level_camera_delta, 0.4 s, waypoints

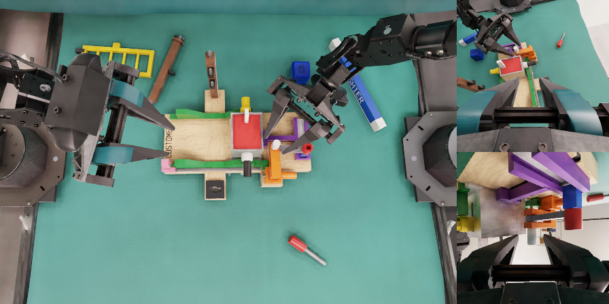R 92 570 146, -60 47 -65, 72 -3 -69, 35. L -91 418 110, 80 59 -11, -19 8 -98, 30. Camera 673, 0 98 22, 100 0 0

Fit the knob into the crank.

R531453512519489511501 L631560424503532520499
